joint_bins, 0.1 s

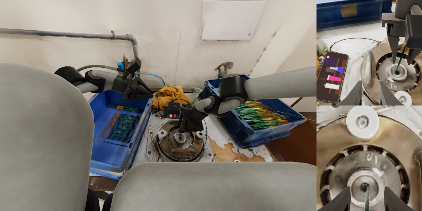R joints -82 53 -97 -124 47 32 -21, 345 -35 136, 3 43 -90, 100 -6 0, 30. L joints -48 84 -56 -124 52 -6 -53, 411 91 264, 2 -91 -42, -100 -2 0, 15. Torso joints 679. Base. Camera 62 61 561, 70 0 -72, 0 -100 0

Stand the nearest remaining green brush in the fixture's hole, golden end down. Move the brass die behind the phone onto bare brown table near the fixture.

128 128 128 128 128 128 128 102 128 128 128 128 128 128 128 47 128 128 128 128
